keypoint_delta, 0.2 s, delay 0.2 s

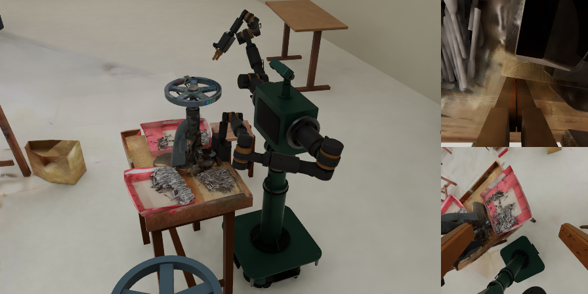R -26 817 2081, -55 81 -19, 21 36 91, 72. L -9 1227 1637, -11 99 -4, -44 -1 90, 0. Camera 1243, 0 56 83, 100 0 0

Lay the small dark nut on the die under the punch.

R500500500501500500501500500 L501500493500500506494500503
